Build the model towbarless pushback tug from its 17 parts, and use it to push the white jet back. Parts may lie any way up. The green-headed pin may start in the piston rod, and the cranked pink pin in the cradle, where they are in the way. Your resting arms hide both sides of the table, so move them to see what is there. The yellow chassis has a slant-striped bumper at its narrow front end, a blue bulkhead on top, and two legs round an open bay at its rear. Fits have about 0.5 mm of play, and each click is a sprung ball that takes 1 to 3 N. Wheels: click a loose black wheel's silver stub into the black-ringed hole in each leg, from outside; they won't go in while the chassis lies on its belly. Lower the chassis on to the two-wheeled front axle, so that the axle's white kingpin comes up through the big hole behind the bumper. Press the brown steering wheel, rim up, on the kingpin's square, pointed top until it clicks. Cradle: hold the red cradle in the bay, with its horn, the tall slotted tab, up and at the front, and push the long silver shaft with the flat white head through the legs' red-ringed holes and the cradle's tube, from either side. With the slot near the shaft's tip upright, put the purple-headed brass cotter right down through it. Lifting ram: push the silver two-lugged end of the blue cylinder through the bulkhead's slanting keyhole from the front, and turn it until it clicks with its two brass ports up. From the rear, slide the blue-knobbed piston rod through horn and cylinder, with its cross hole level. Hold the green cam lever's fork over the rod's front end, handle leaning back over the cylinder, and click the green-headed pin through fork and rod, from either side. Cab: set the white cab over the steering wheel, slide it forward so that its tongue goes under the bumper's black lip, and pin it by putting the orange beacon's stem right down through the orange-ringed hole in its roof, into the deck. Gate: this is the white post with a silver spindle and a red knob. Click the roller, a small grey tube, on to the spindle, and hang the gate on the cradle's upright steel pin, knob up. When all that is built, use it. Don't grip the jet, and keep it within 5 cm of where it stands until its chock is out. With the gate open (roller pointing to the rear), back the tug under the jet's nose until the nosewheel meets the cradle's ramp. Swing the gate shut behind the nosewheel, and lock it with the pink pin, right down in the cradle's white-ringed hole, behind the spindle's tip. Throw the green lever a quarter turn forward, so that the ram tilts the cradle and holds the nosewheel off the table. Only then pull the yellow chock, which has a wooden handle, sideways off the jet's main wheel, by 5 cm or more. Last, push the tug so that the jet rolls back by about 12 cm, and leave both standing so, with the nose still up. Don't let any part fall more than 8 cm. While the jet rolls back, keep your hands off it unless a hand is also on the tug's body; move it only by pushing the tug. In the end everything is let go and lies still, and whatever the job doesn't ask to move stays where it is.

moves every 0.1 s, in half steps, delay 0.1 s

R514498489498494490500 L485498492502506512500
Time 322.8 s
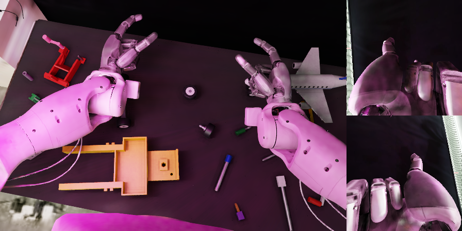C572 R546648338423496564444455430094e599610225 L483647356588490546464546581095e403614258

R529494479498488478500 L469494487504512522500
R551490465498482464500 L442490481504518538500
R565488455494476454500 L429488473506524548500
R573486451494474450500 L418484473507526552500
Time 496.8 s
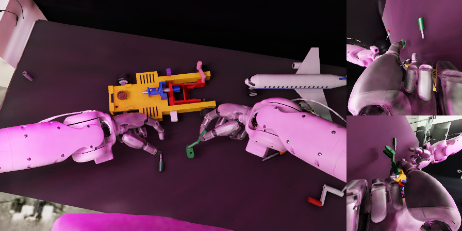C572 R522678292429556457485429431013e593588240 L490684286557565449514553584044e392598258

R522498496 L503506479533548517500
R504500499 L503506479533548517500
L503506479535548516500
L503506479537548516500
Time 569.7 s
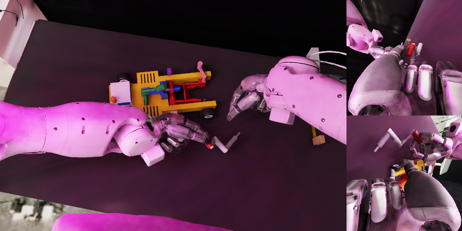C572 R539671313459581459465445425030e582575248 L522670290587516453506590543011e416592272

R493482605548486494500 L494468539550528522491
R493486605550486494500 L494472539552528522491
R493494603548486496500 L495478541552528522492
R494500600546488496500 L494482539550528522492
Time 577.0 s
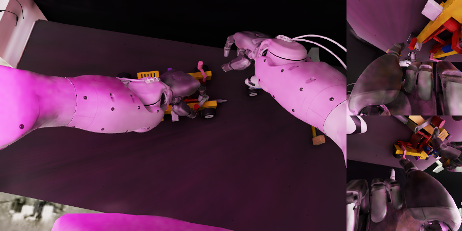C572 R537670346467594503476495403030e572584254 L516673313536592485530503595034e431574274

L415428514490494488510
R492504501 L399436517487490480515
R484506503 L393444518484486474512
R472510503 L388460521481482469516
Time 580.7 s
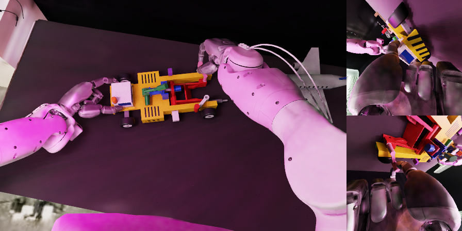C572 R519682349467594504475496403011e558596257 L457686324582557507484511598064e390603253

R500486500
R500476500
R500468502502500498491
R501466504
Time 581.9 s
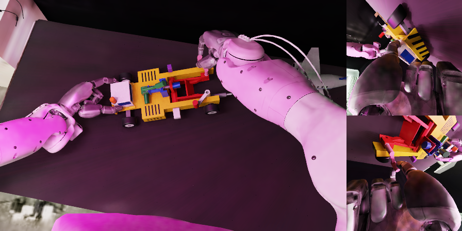C572 R518672349470595506475498403011e562588257 L457686324582557507484511598064e390603253

hold
hold
hold
R502504502
R502510502500500502491
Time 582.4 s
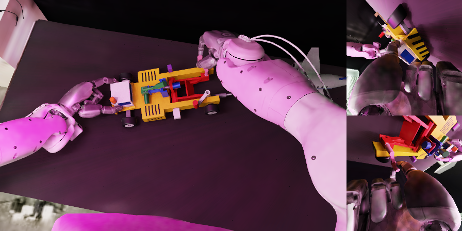C572 R518672349470595506475498403011e561589257 L457686324582557507484511598064e390603253

R504518501
R504524501499500504491
R504526501
R504524501498500502491
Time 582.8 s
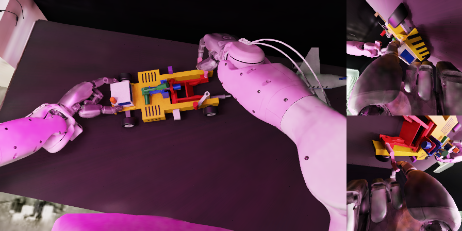C572 R519677349468594505475497403011e560592257 L457686324582557507484511598064e390603253

R504518501
R502516500
R502512500498500500491
R502508500
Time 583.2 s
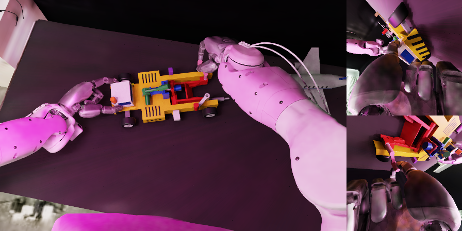C572 R519680350467594504475496403011e559596257 L457686324582556507484511598064e390603253

R502504500
Re508508497
Re508508497
hold
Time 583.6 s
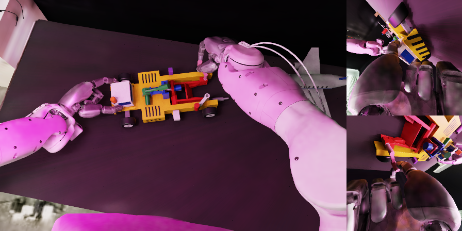C572 R519680350467594504475495403011e559597257 L457686324582556507484511598064e390603253

hold
hold
hold
hold
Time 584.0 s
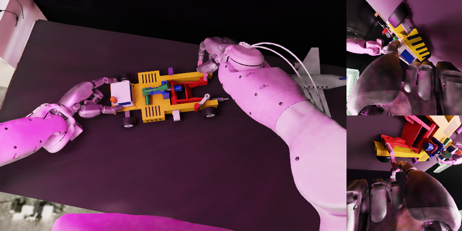C572 R519680350467594504475495403011e559597256 L457686324582556507484511598064e390603253

hold
L500500500500500502514
L500500500500500502511
L498500500500500500511
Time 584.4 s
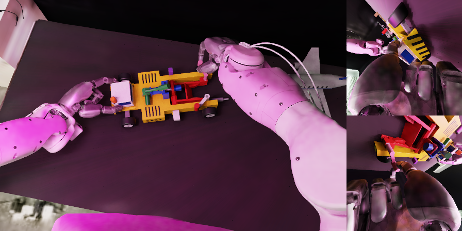C572 R520680350467594504475495403011e560597256 L456687324582557508483511598069e389603253

hold
hold
hold
hold
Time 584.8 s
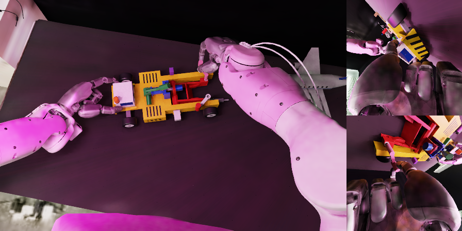C572 R520680350467594504475495403011e560597256 L456686324582557508483511598070e389603253

R500500500499498504491
R500500500499500508491
hold
hold
R500496500
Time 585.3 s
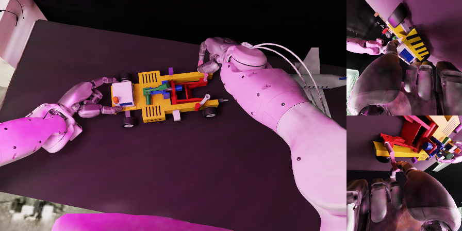C572 R520680350464593504475494403011e560598256 L456686324582557507484511598070e389603253

R500494500
R502494502
R502494502 Le494510489
Le494510489
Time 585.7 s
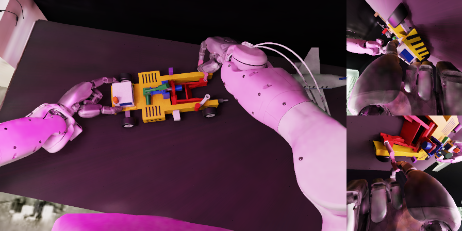C572 R520679350464593504475494403011e561597256 L457686324582557507484510598070e389603253

L498504498
hold
hold
hold
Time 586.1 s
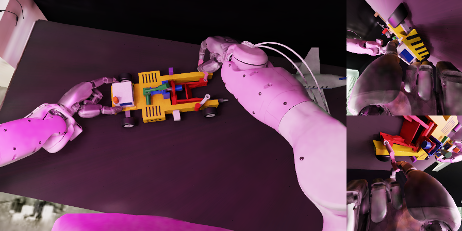C572 R520679350464593504475494403011e561597256 L457686324582557507484511598070e389604252

hold
hold
hold
R500496500 L506500499
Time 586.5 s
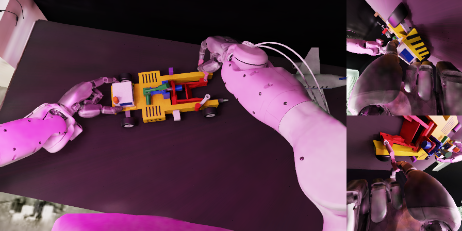C572 R520679350464593504475494403011e561597256 L457686324582557507484511598070e389604252

R500492500 L510500498500496500500
R500486500 L508500499
R500482500
R500478500 L500500500500500500493
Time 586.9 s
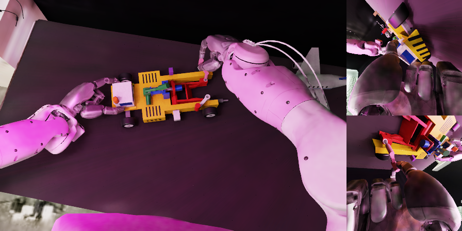C572 R520676350464593504475494403011e562595256 L458686324582557509482511598070e389604252

R500476500 L500500500500500500493
R500476502 L500500500500500500460e494510489
R500478502 L500500500500500500460e494512489
R500488500 L498500500500500500460
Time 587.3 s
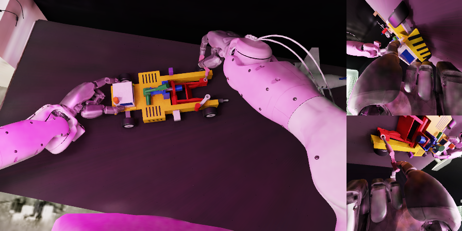C572 R520671350464593504475494403011e564592256 L458686324582557509482511598064e388605251

L500500500500500500460
L500500500500500500460
hold
hold
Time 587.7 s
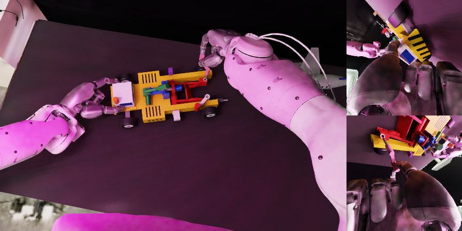C572 R520671350464593504475494403011e564591256 L458686324582557509482511598064e388605251

hold
hold
R511488502 L509502507500502500490
R521478503500504500492 L518502511500504500490
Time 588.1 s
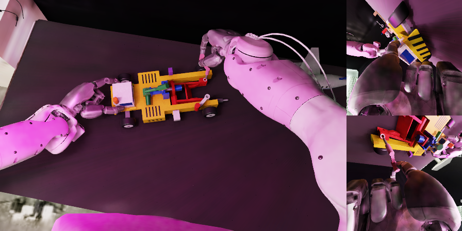C572 R520670350464593504475494403011e565589256 L459686324582557508483511598064e389606251

R535462502500508500492 L528502520500508500490
R545448505500510500492 L535504527500508500490
R549448500500512500492 L541504526500508500490
R544456495500514500492 L541504526498508500490
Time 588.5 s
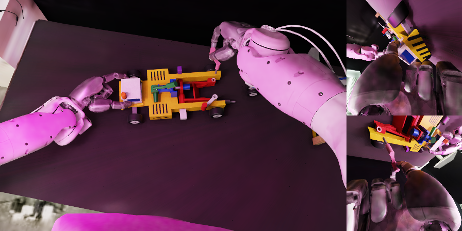C572 R529661350464593506468494405011e572583254 L466686328583556503489510599064e394608255

R540466485500516500492 L540504524498508502490
R535474476500518500492 L542502521500506502490
R531484468502522500492 L545502515e526520508
R526490461502522500492 L546504509498502500490e523520504
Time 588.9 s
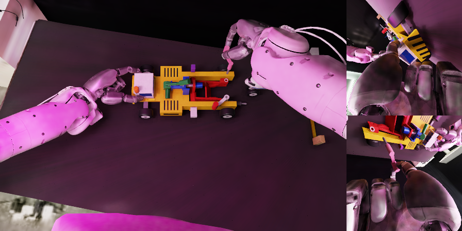C572 R536656345466593512455495411011e580577249 L476686333582557499494510599064e401610259

R525492457502520500492 L547504502
R526492459502520500492 L547502500
R526498461500518500492 L547504500
R528504463500514500492e511468484 L547504500
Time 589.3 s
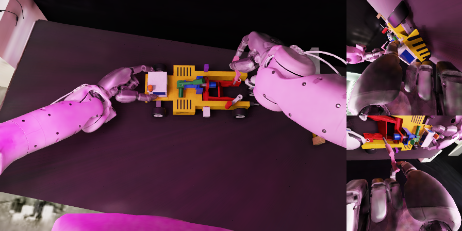C572 R542654336468593517443495418011e586572244 L486686333583556498495511599064e406613261

R534516472500508500492e504474489 L547502500
R537522480 L547502500
R538526486 L543504501
R535526492 L539504502
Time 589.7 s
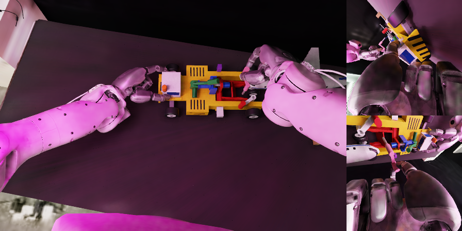C572 R549659331468593518440495420011e589570242 L496686333583556498496511599064e411614263

R532524497e498500502 L531504501
R526524500e493498505 L525502502
R520520501 L518502501
R518522499 L516504501
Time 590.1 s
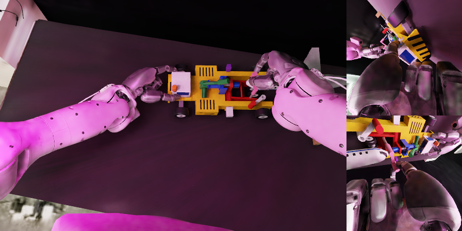C572 R555664331468593518440495420011e589571241 L502686333583556498496511599064e415615264

R512516500 L511504502
R508510501 L506502501
R504506501
hold
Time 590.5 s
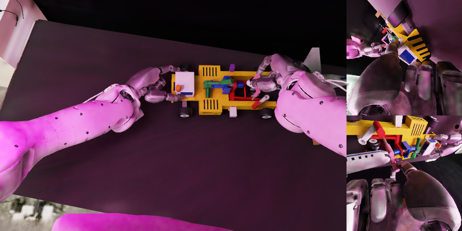C572 R557666331468593518440495420011e590572241 L504686333583556498495511599064e417615264

hold
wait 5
R501498494502504500492
R502498489504506499492
R509500482502506500492
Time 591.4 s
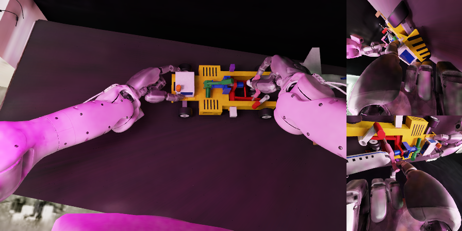C572 R557666330469593520438497421011e591572240 L504686333583556498495511599064e417615264

R514500473502504500492
R520498472
R524500474e510480486
R529500477e508480487
